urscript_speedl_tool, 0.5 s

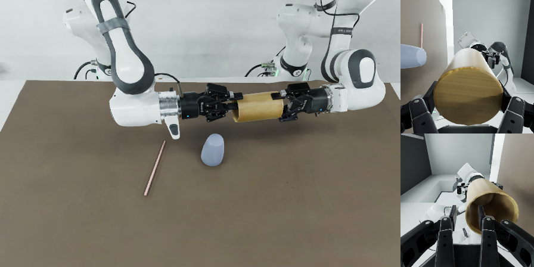R 118 597 546, 99 -1 13, 1 100 0, 37. L 219 636 564, -99 1 -15, -1 -100 0, 79. Camera 876, 2 81 59, 100 -2 0

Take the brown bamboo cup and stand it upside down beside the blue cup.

speedl(in_tool([0.009, 0.071, -0.133, -0.51, 0.09, 0.11]), a=5) # right
rq_move(152) # right
speedl(in_tool([0.005, -0.035, 0.009, 0.59, -0.01, 0.00]), a=5) # left
rq_move(146) # left
